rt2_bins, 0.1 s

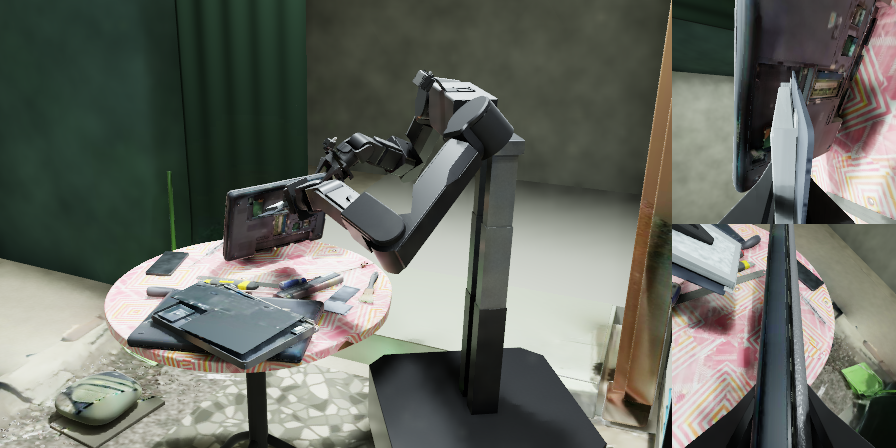R 359 -191 203, 78 24 -58, 46 -85 26, 32. L 457 -31 197, 45 -82 -36, -33 22 -92, 12. Camera 524 1844 819, -10 -93 -34, -99 11 0

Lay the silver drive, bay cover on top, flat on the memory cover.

0 128 128 128 128 128 128 255 126 135 127 120 144 141 241
